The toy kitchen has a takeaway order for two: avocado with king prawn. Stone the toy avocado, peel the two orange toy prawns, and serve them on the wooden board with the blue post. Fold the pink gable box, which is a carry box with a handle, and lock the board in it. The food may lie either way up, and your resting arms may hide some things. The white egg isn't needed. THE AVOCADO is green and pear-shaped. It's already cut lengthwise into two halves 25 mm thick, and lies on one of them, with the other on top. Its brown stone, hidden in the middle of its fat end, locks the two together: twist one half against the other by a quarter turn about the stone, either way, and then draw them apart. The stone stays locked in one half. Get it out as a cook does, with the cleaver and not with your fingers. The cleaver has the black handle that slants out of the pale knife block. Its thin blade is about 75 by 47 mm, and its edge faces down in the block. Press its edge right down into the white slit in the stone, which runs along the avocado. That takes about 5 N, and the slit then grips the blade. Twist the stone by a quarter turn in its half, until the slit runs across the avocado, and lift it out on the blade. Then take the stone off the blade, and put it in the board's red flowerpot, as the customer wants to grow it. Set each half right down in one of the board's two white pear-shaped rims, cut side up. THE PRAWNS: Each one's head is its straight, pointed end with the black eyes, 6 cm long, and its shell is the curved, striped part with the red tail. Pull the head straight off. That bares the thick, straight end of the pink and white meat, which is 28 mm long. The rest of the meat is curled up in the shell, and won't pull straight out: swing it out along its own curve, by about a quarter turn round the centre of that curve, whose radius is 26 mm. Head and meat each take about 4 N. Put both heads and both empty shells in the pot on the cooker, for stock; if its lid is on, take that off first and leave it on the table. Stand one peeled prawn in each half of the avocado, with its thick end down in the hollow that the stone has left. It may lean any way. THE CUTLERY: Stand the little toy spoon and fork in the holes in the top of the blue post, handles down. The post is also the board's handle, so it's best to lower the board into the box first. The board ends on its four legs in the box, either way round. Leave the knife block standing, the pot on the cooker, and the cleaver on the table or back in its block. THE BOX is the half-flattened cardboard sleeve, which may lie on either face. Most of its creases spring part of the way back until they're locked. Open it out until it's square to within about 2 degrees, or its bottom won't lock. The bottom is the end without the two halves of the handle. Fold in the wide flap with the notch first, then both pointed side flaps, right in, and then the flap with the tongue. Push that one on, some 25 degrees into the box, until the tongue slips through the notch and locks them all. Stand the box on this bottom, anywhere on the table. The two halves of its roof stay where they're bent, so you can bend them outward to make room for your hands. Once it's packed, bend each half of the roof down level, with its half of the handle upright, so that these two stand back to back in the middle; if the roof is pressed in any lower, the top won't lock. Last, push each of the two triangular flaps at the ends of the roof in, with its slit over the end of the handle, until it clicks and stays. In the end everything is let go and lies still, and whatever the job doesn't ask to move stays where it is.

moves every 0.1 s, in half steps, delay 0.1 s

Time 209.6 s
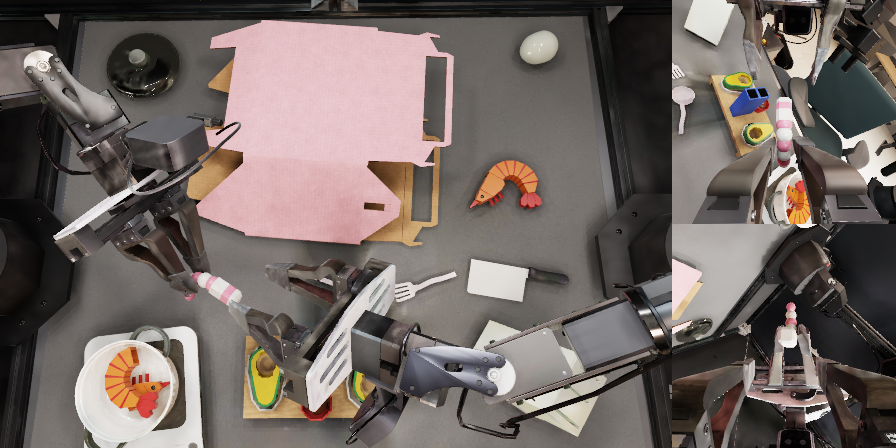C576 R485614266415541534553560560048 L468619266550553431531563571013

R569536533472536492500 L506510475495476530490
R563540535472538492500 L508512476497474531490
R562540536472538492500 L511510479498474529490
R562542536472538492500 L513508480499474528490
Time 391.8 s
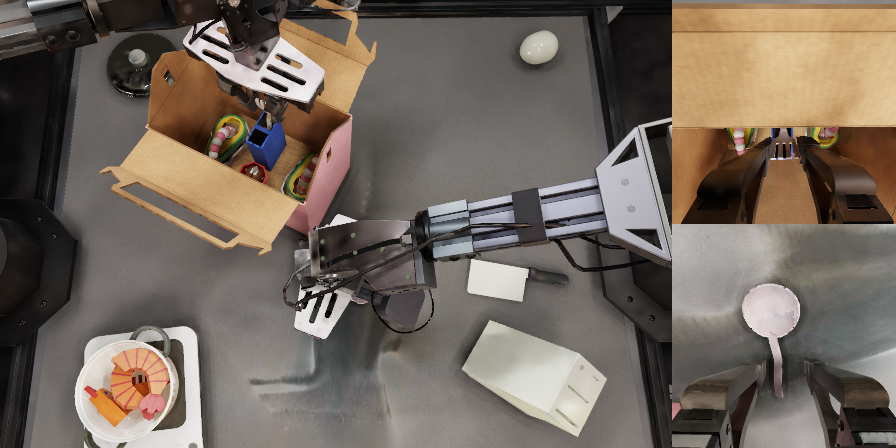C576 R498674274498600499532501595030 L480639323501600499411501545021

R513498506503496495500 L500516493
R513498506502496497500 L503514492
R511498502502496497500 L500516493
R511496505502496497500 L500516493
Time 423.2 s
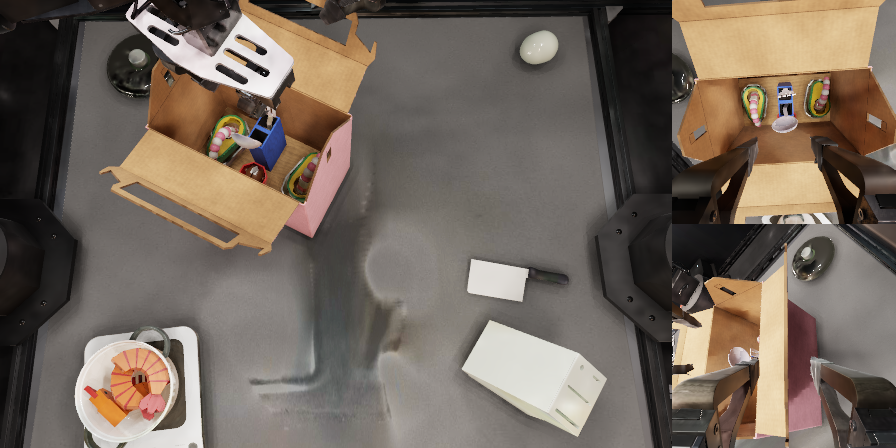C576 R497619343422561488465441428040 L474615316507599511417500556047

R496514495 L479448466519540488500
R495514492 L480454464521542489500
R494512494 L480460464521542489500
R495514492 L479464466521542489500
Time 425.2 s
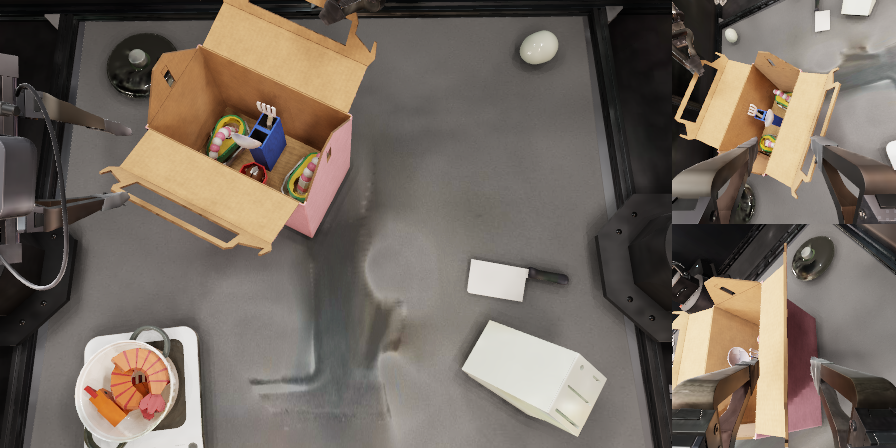C576 R497619343422561488465441428040 L454602289565573522515460590047

R497514493 L484540464517542492500
R495514492 L484546462517542492500
R496514495 L487556471517538492500
R496514495 L492564479513534494500
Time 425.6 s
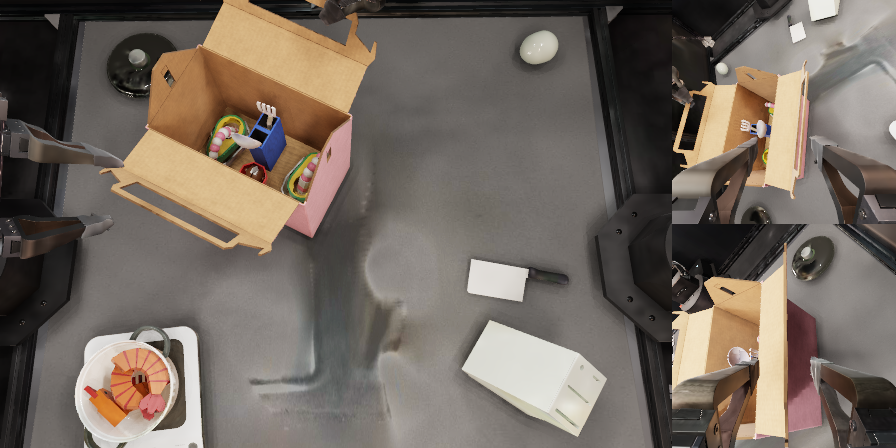C576 R497619343422561488465441428040 L449610283575565512535446576047

R496514495 L497552489507522497500
R495514492 L506542506500506500500
R494512494 L510538511
R496512495 L511538512
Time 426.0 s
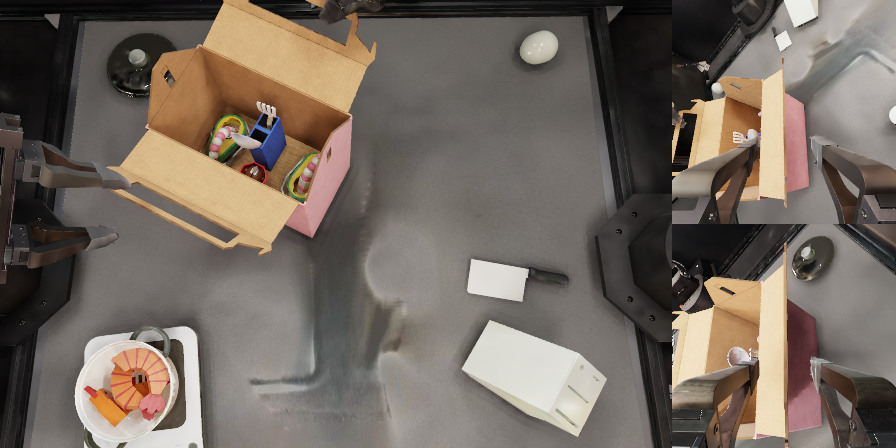C576 R497619343422561488465441428040 L449615284577563509538442572047

R495514492 L511538512497498505500
R496512495 L510534506496500507500
R495514492 L508532505496500507500
R495514492 L507528507495500504500
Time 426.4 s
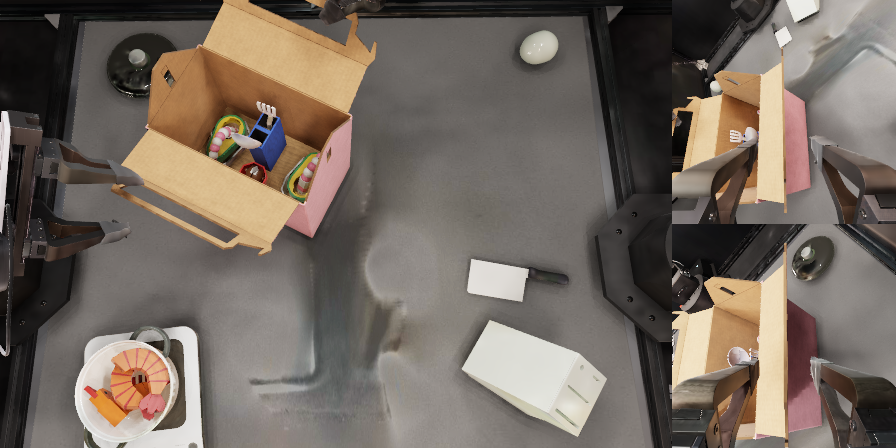C576 R497619343422561488465441428040 L450618286577563509539443572047

R496512495 L507530507
R495514492 L507530507495498504500
R495514492 L507524504495498504500
R494512494 L506518501
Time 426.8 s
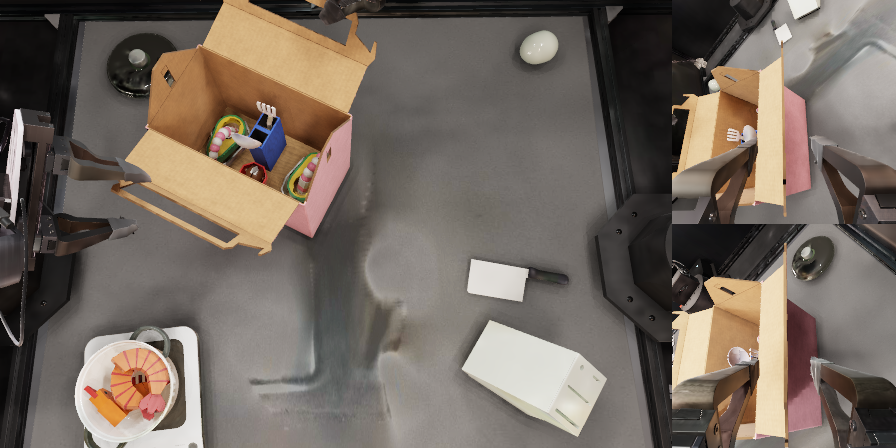C576 R497619343422561488465441428040 L451620287577563509539443572047

R497514493 L504516500
R496512495 L503516499
R495510492 L504514500
R496514495 L504514498
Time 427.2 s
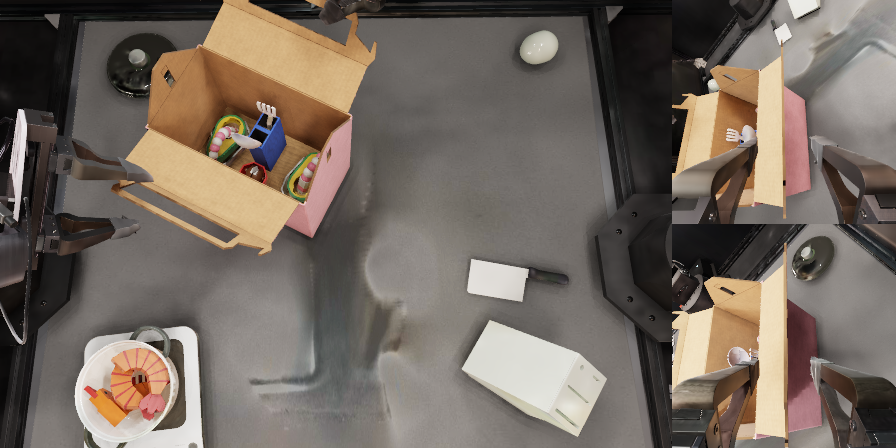C576 R497619343422561488465441428040 L451621287577563509539443572047

R496514495 L504514498
R496512495 L504514498
R497514493 L503512499
R495514492 L504514498
R494512494 L504514498
R496512495 L504514498
R497514493 L504514498
R495514492 L504514498
R496512495 L503514499
R494512494 L504514498
R497514493 L504512498
R496512495 L504512498
R494512494 L504512498
R496512495500496500460 L504514498497498505460
R495514492498496499460 L504514498497498505460
R497514493499496497475 L504512498497500505466
R496514495499498497495 L504512493498502503486
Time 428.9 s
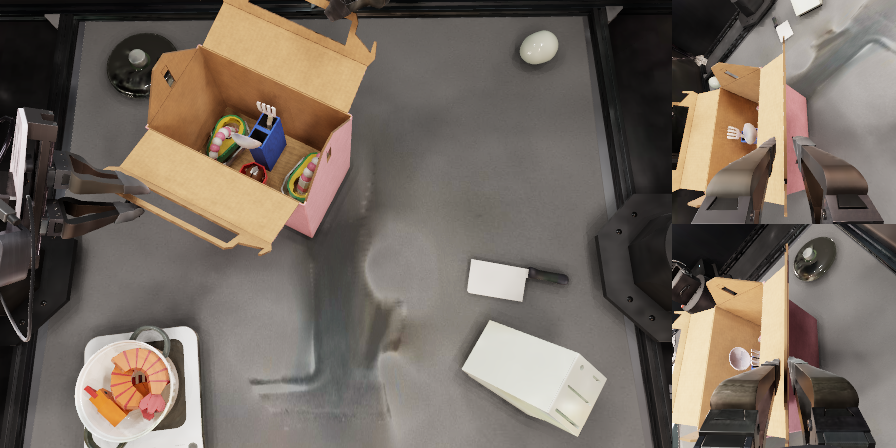C576 R497619343421561488465441427002 L451621288577563510538443573002

R498514496 L503512495
R498514496 L505510496
R498514496 L505510496
R498514496 L503512495
R496514495 L503512495
R496512495 L504512493
R497514493 L505512496
R493494489511498493498 L509496501489500507498
R491472485522498490498 L515476507479500508498
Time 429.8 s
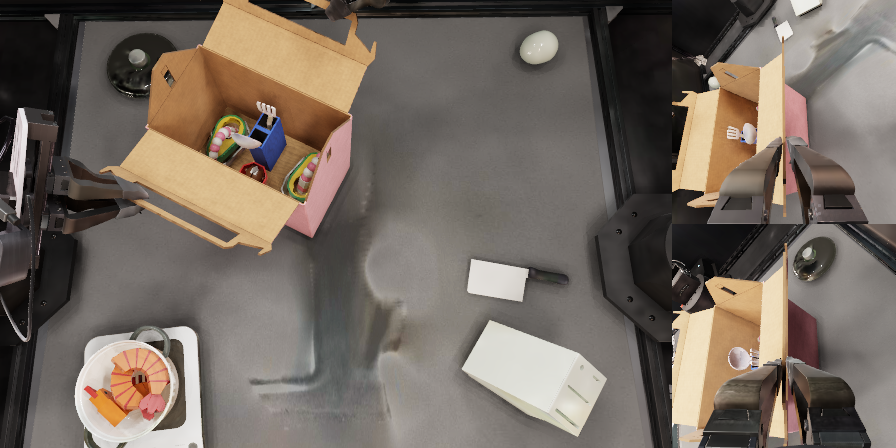C576 R497620343424564490463444426002 L451620288576565508539445574002

R484454476531498488498 L518466513471500513498
R483444471535496489498 L520464517465498514498
R476442459541496488498 L525460527461498518498
R471440452544496485498 L529460537454498521498
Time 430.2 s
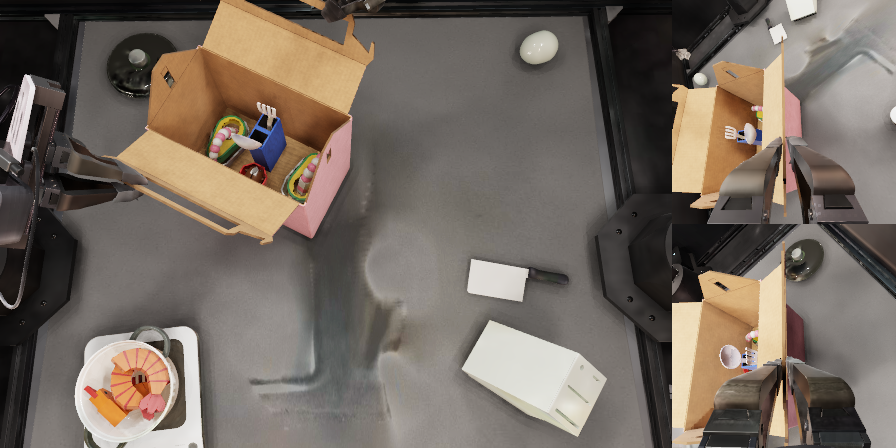C576 R496615340429571501459460418002 L453614291570571498543460581002

R463450435545496481498 L536460553454498521498
R456460426545496481498 L539464562454498521498
R467476444531494488498 L529478544470500514498
R467490444521494492498 L530492540478502510498
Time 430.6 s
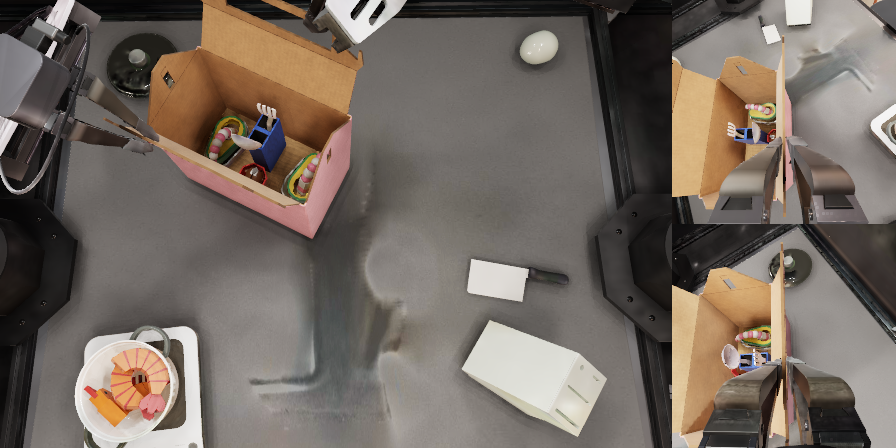C576 R490608329438576519457487411002 L458608301561577480545488589002

R470500446518498490498 L532498548482502506498
R468512442513498494498 L536506553486502503498
R470528439506498494498 L537514551493500500498
R474542451497498498498 L531532541502502497498
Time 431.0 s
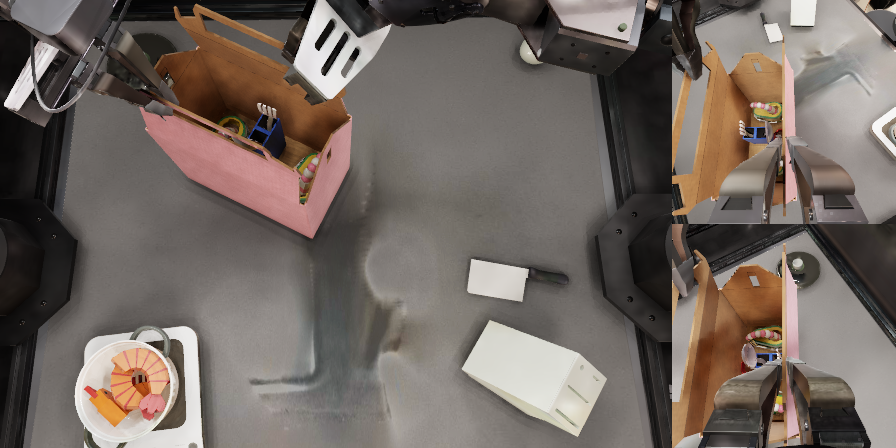C576 R486609320440576523457492410002 L463609311559577477545493589002

R479544459491498504498 L525540532508502495498
R485538474492498502498 L517534518505502496498
R491538485489500503498 L514534508509502494498
R492540490488500504498 L511534505512502491498
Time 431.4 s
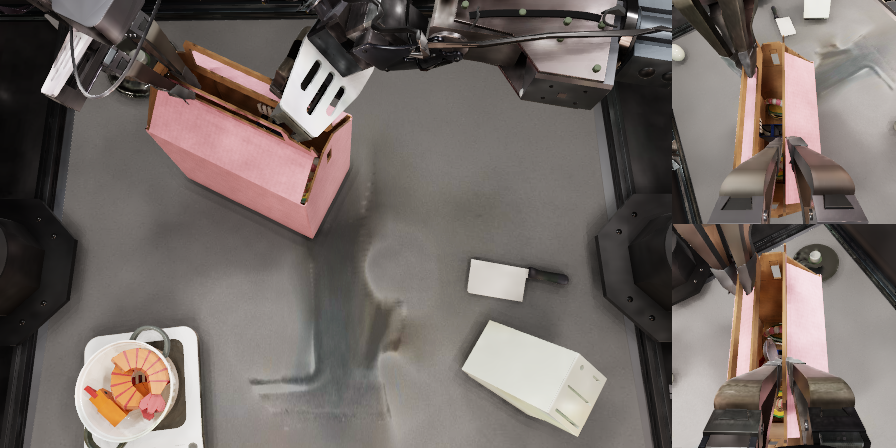C576 R483614315437576518457486411002 L465615315561577482544485588002

R494542494487500506498 L509532501512502491498
R497538498488500504498 L508524498510502492498
R499530502491500504498 L508520495507502493498
R498528503492500502498 L506520494507502493498
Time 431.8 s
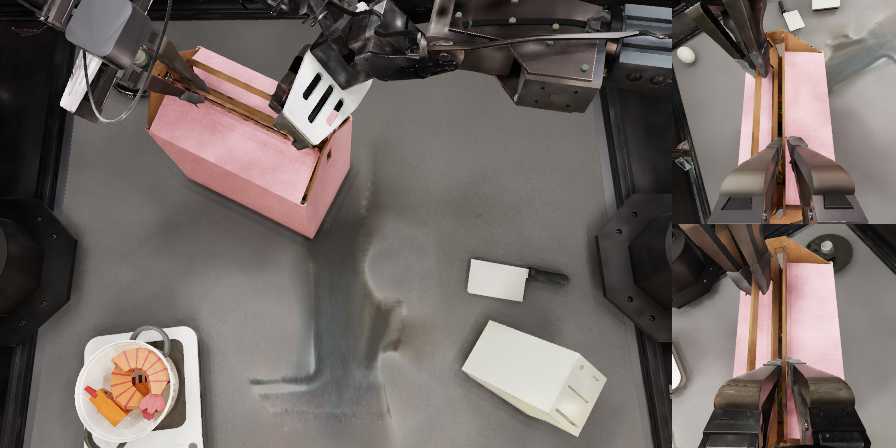C576 R483619314434574512458477412002 L465619316564576487544477587002

R500526504494500501498 L505518492506502494498
R500526504494500501498 L506516490506502494498
R500526504494498501498 L506514490506502494498
R501524506 L505510492
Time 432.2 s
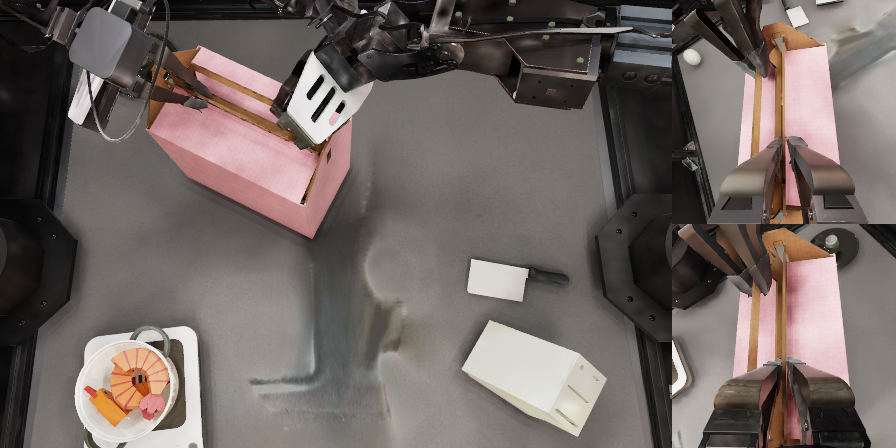C576 R483621314433574509458473413002 L465621316566574491543472586002

R500516504 L505506492
R499514502 L505504492
R500512504 L505504492
R501514503 L507502493
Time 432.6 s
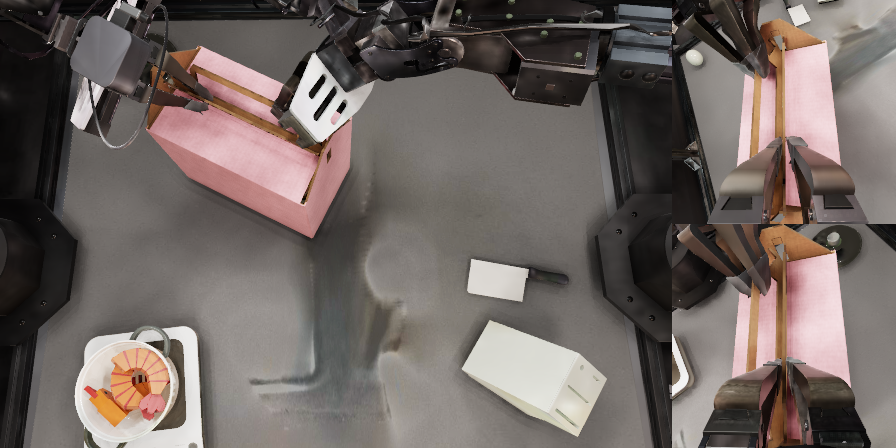C576 R483621314433573508458472414002 L465622316567574492543471585002

R500510504 L505504492
R499514502 L505502492
R500512504 L505504492
R500512504 L505500492
R499512502 L505502492
R499512502 L507502493
R499510502 L505502492
R499512502 L505502492
R499510502 L505500492
R499512502 L505502492
R501512503 L506502490
R499512502501500498514 L505504492498502499514
R500512504501500498514 L505504492498502499514
R499512502501500498511 L507502493498502499511
R501512503 L506502490
R499508502 L506500490
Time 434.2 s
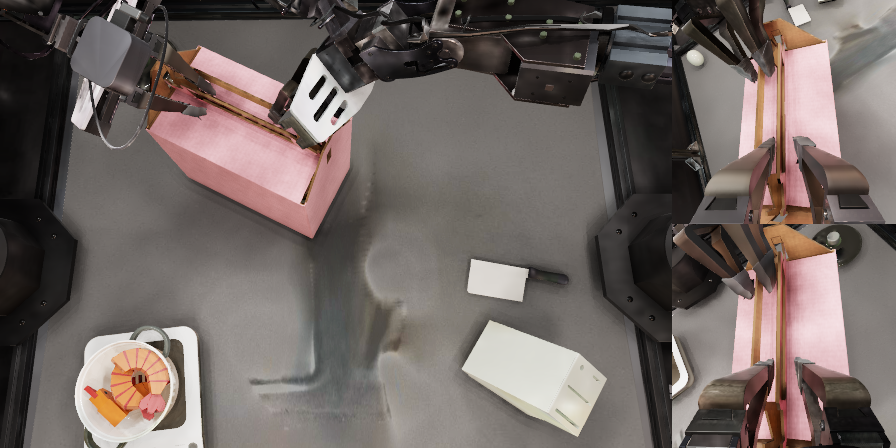C576 R483622314433573508458472414015 L465622316567574492543470585015

R499510502 L506502490
R500510504 L505502492
R499510502 L505502492
R500508504 L505502492
R500478507502500501500 L505480489
R502446515503500502500 L505456484498502496500
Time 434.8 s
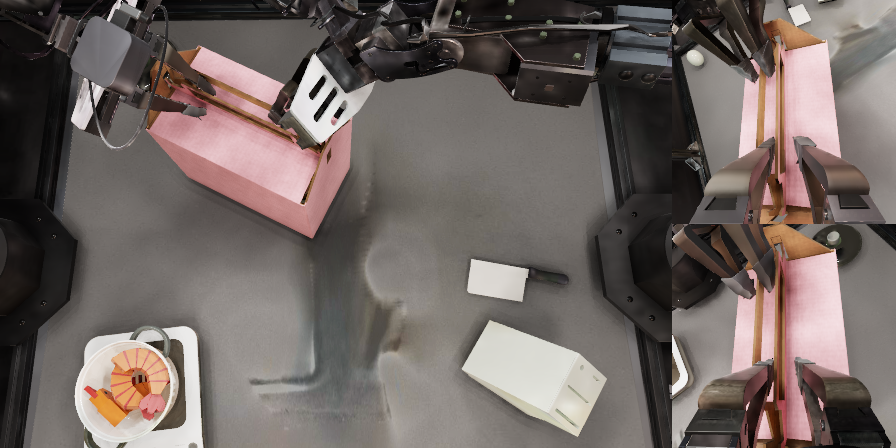C576 R483622314433574508458472414015 L465622316566574491544471585015

R509418512507502507500 L504436486497500501500
R515400507510502511500 L504426490499498506500
R524398496514506516500 L506438494498500515500
R528404485516506519500 L511452502498500522500
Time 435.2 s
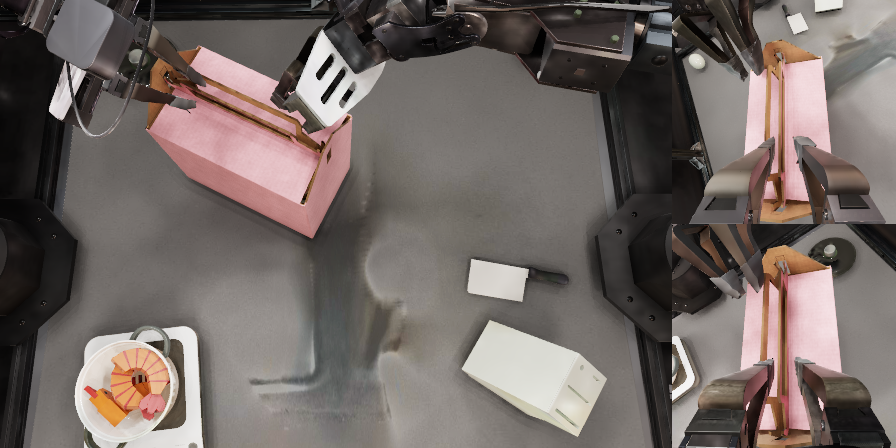C576 R486607315430570514457474414015 L465610314562578491544475586015

R529422473517504515500 L513466506497498524500
R538440465519504514500 L513480506496498526500
R549454460524506515500 L512484507497498528500
R546466460525504513500 L510488506497498524500
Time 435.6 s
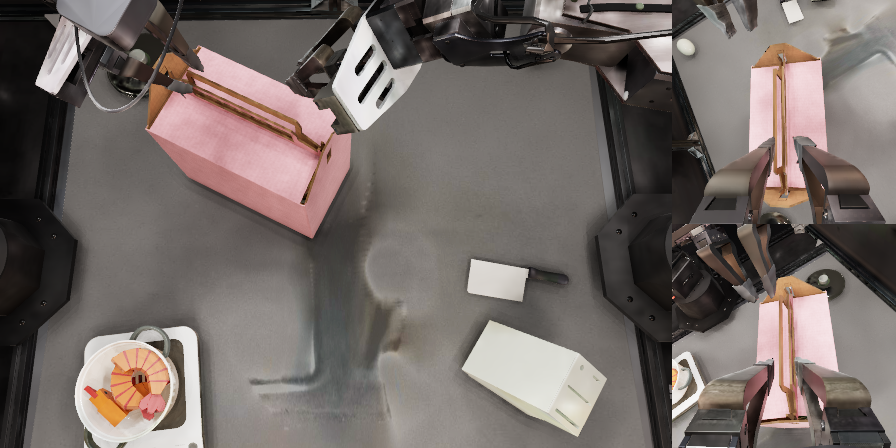C576 R494597309425561524455479413015 L466607315549587490546485587015

R541504464523500505500 L512496507498498522500
R540540470521500497500 L510506506497498524500
R538560472519500493500 L511510505497498524500
R532568475515496491500 L511518505497498524500
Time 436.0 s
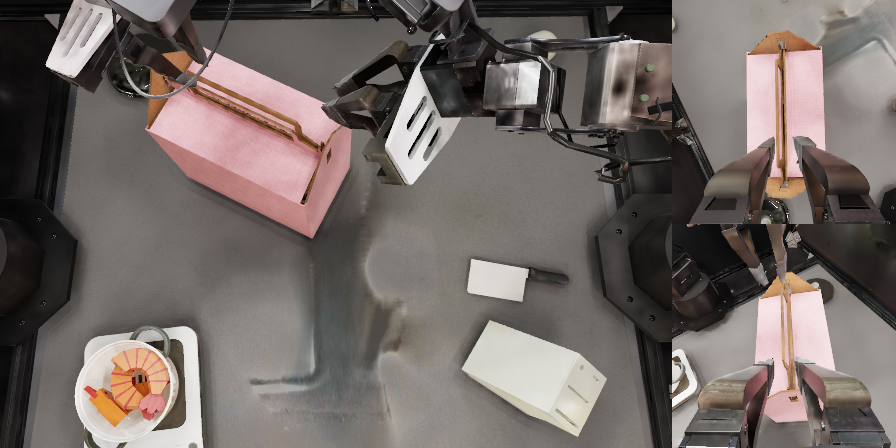C576 R501603303426559530454488412015 L467608317535593489546493589015

R524576477515494488500 L512522507498498522500
R522578483513496487500 L510526506497498524500
R514558490509496489500 L510518504499500516500
R508552491508496491500 L508506498500502507500
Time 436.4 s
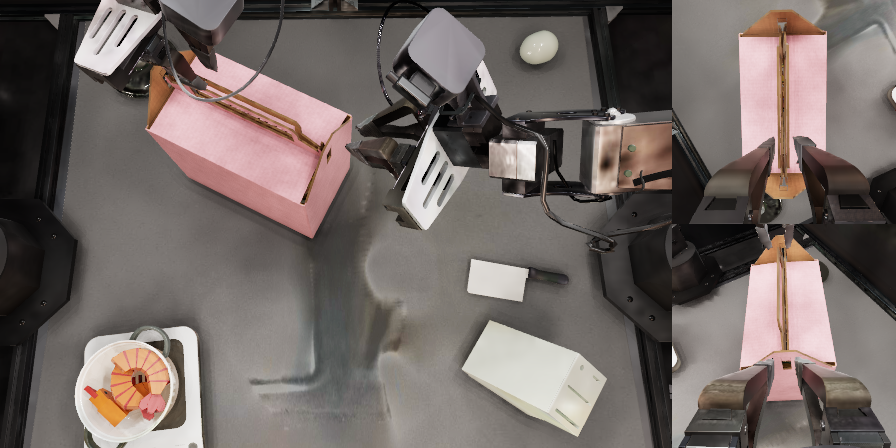C576 R505613300428562532455495411015 L468613318523596488546500589015

R506552494505498492500 L508498498
R505556492506498490500 L506496499
R504552490506496490500 L508494498
R503544492505496492500 L507496497
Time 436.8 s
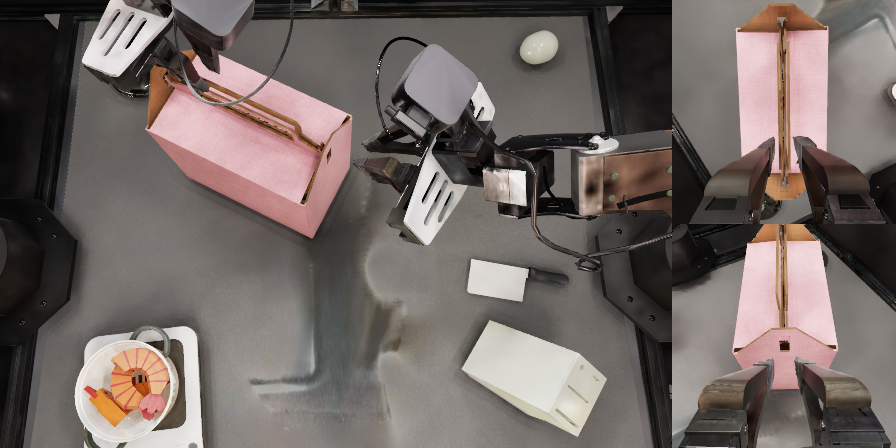C576 R506620299430564533456498410015 L468613318523597488546500589015

R496530500504498493500 L507496497
R486522503505498496500 L507494497
R482514506 L507496497
R479508511 L508496495
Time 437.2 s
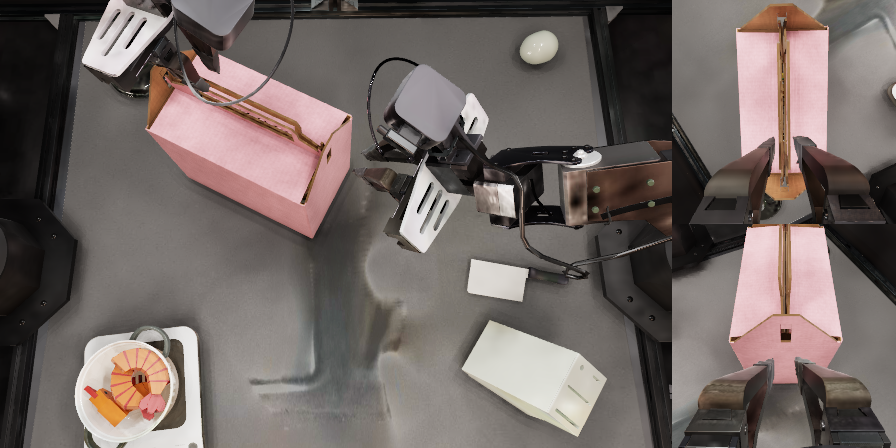C576 R505623299432565533457501410015 L468613318523597488546500589015

R477504511 L507496497
R477504514 L508496495
R484504514 L507496497
R488500509 L507496497
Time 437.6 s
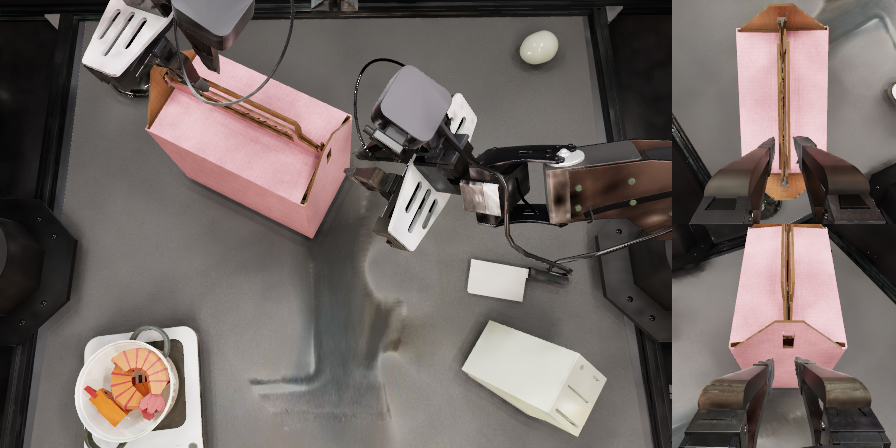C576 R503624300432565533457501410015 L468613318523597488546500589015

R491500506 L507496497
R491502506 L508496495
R492500505 L508496495
R492502505 L506496499
R491500506 L506496499
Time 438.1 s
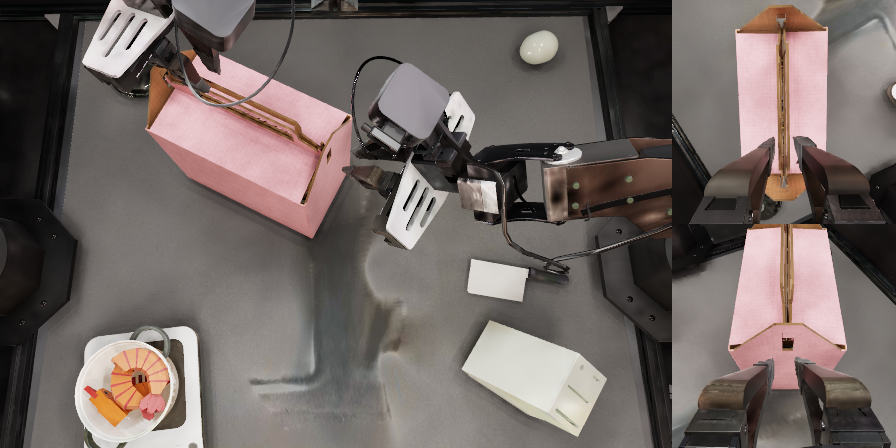C576 R503624300432565533457501410015 L469613318523597488546500589015

R491502506 L506496499
R492502505 L506496499
R491502506 L503496499
R492500505 L504498498
R492500505 L506498499
R493500507 L504496498
R491502506 L504496498
R493500507 L503498499
R492502505 L506496499
R492500505 L506498499
R493500507 L504498498
R492500505 L504496498
R492500505503500499507 L504496498498498499528
R492502505504500498507 L506496499498500499528
R491502506 L504498498498500499516
R492500505 L506496499
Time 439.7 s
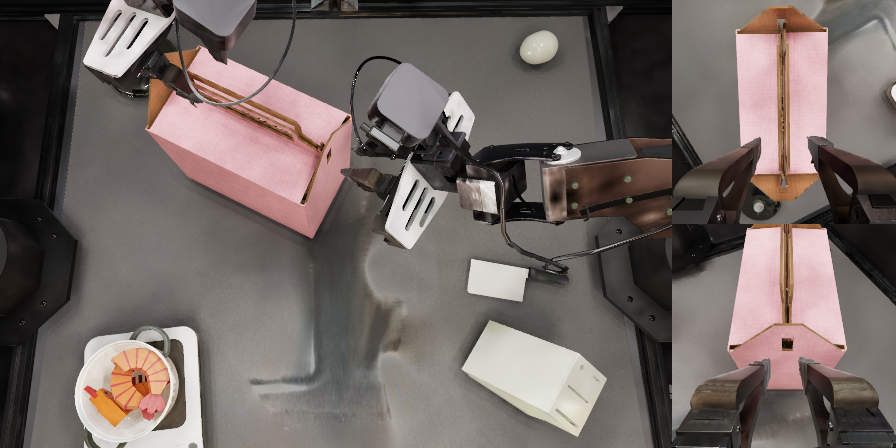C576 R503624300432565534456501410022 L469613318523597488546501589042

R494500506 L503496499
R494502506 L504496500
R494502506 L506498499
R492500505 L503496499
R492500505 L503496499
R494502506 L499516502
R493502503 L493536503502498497500
R494498501 L492550502
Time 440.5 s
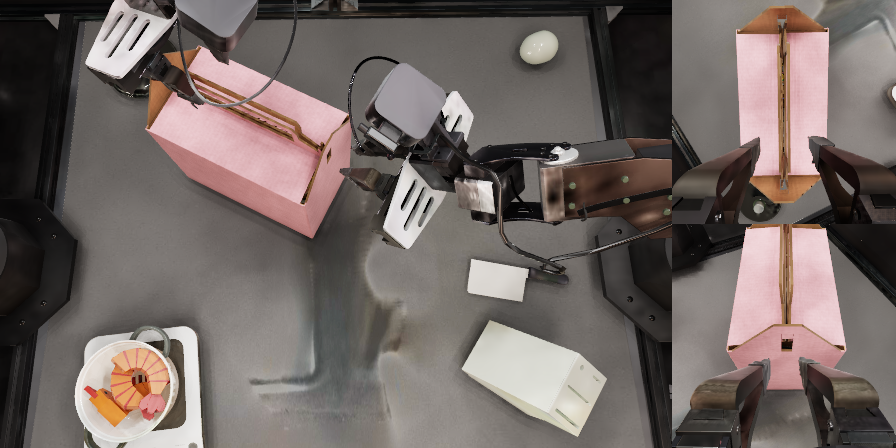C576 R503624300432565534456501410022 L469617318523597488545500589043

R495500504 L496546500
R495500504 L497540501498500499500
R493498503 L496526502
R495502504 L497524501
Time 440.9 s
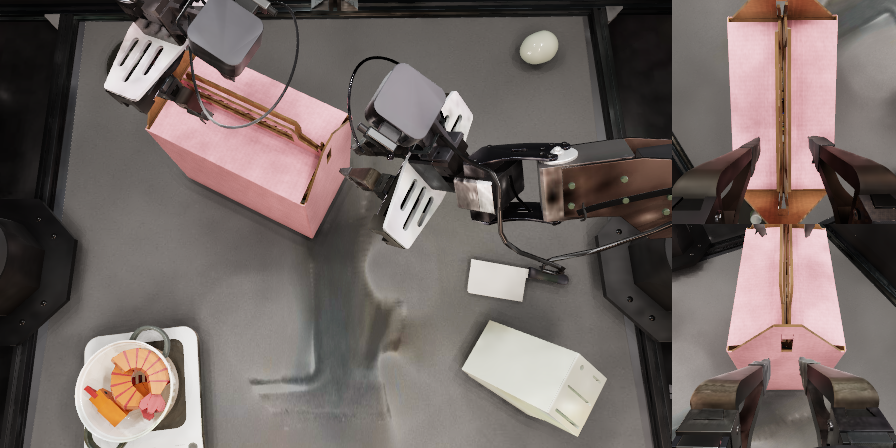C576 R503624301432565534456502410022 L469622317524596488545500589043

R496502502 L496526502
R494500501 L496524502
R495500504 L496524502
R495500504 L496518502
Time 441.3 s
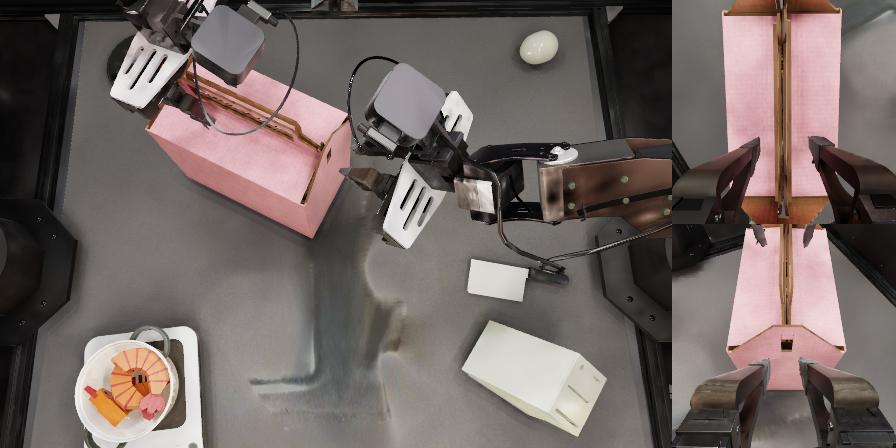C576 R503624301432565534457502410022 L469626317524596488545500589043

R495500504 L496518502
R495500504 L495520504
R495500504 L495518504
R495500504 L497512501
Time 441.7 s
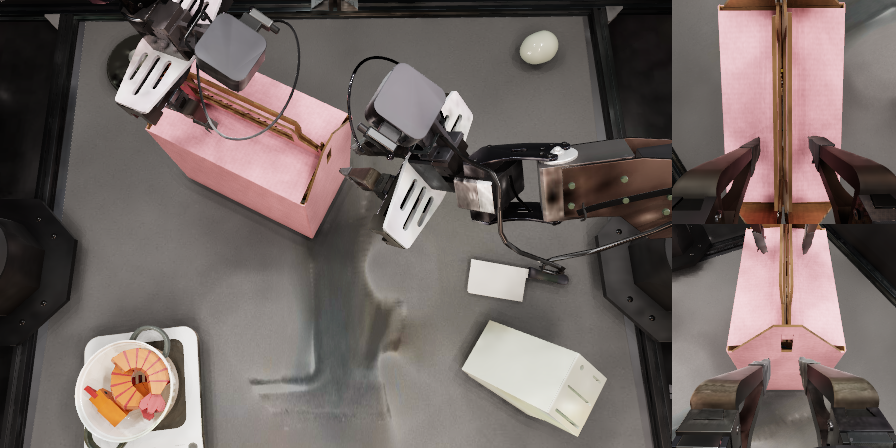C576 R503624301432565534457502410022 L469628318524596488545500589043

R496500502 L496508502
R496500502 L497506501
R496500502 L496508502
L496506502
L496506502
L496506502
L496506502
L496504502
L497504501
